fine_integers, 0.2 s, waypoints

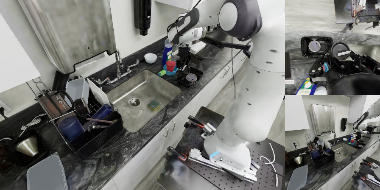R 385 -316 175, -21 6 -98, 9 100 4, 75. Camera 123 495 782, 41 -54 -73, -80 -60 0
38519,-31646,17489,-1203,-29217,-692,7482

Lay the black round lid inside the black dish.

37536,-40692,11124,-1198,-27681,-495,3593
